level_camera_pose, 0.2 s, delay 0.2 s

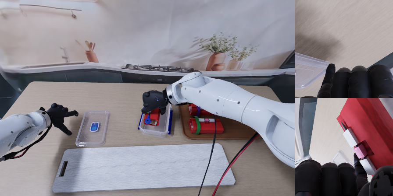R 25 576 493, 6 97 25, 99 -2 -17, 66, tips -21 -114 209, -17 -196 199, -10 -146 111, 0 -145 100, 18 -139 91. L -404 660 458, 26 96 4, 2 -4 100, 86, tips -21 91 211, -12 200 208, -2 137 116, 12 137 103, 26 136 94. Camera 698, 0 72 69, 100 0 0
R506644373506597525599498483066t500500500i500500500m500500500r500500500l500500500 L399665364526596504502496600086t500500500i500500500m500500500r500500500l500500500

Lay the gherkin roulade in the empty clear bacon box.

R509644375507597525598497482052 L399665364526596504502496600089t501501500i501499500
